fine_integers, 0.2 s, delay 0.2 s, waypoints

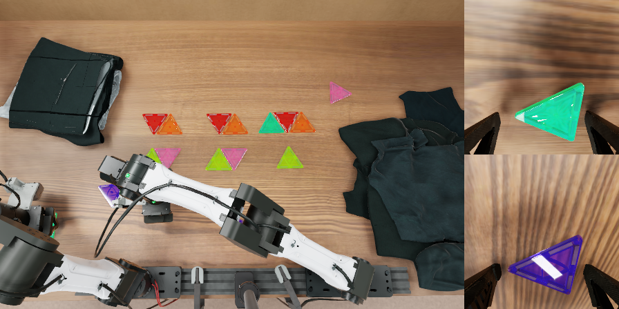R 201 203 13, 0 -2 -100, 100 6 0, 85. L 138 517 17, -1 0 -100, 4 -100 0, 85. Camera 26 28 899, 32 0 -95, -1 -100 0
20120,20269,1349,21441,22791,-223,8485,13750,51685,1745,31372,688,-126,8463

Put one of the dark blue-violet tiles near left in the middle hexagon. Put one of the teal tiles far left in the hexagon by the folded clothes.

20124,20273,1347,21438,22790,-218,8546,13675,51260,1428,31264,694,-227,8518
